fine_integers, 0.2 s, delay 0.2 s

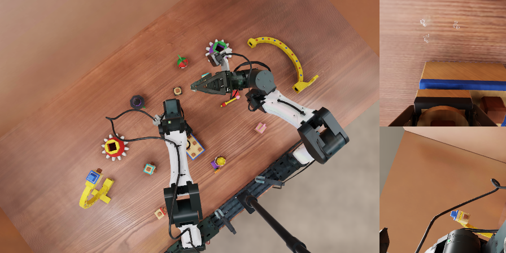R 403 -82 328, 44 88 19, 30 6 -95, 84. L 344 55 51, -4 2 -100, 3 -100 -2, 30. Camera 253 65 1273, 7 -6 -100, -61 -79 0
40253,-8158,32833,-13952,1553,-5892,8420,34395,5458,5073,-31198,-440,568,3025

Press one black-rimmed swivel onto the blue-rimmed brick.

40238,-8152,32839,-13952,1552,-5895,8306,34109,5559,4751,-31185,-439,704,0
